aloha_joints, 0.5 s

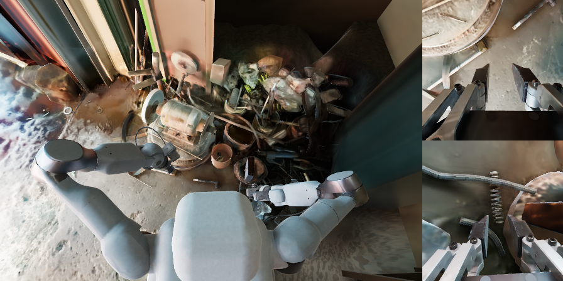R joints -4 37 -102 91 19 -9 8, 321 -241 52, 32 30 -90, 93 8 36, 26. L joints -47 -47 119 -111 -102 33 -10, 389 190 269, 11 -13 -99, -76 -65 0, 29. Camera 10 18 1503, 39 -3 -92, -3 -100 2
[-0.823, -0.820, 2.070, -1.939, -1.775, 0.570, -0.170, 0.29, -0.066, 0.639, -1.779, 1.585, 0.327, -0.164, 0.140, 0.26]

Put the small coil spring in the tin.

[-0.823, -0.820, 2.070, -1.939, -1.775, 0.570, -0.170, 0.30, -0.077, 0.689, -1.799, 1.510, 0.264, -0.102, 0.135, 0.27]
